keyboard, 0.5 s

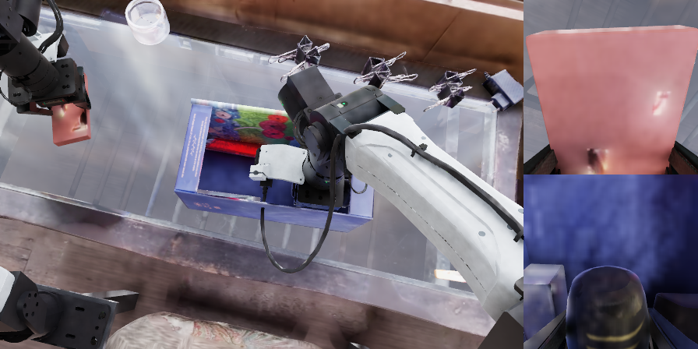R 101 585 145, -1 100 -4, 12 5 99, 47. L -334 606 301, 0 100 0, 98 0 20, 62. Camera 625, 3 96 28, 100 -3 0

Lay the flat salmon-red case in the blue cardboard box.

R> x3 L> a1 x5
